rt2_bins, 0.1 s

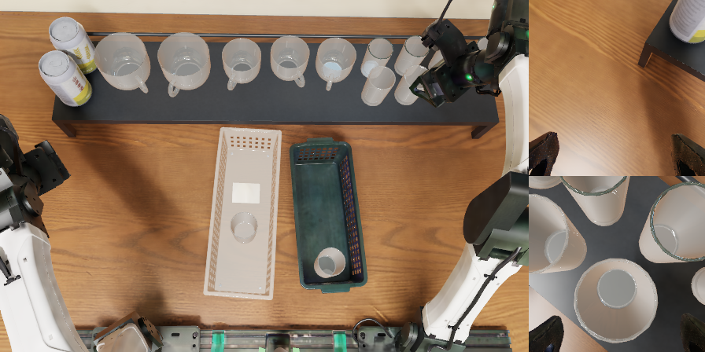R 492 -283 182, 35 31 -88, 65 -76 -1, 73. L 290 427 220, 54 33 -77, 52 -85 0, 70. Camera 45 52 928, 31 -2 -95, 0 -100 3

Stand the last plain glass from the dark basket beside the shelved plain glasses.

0 117 133 128 129 128 126 52 128 128 128 128 128 128 57
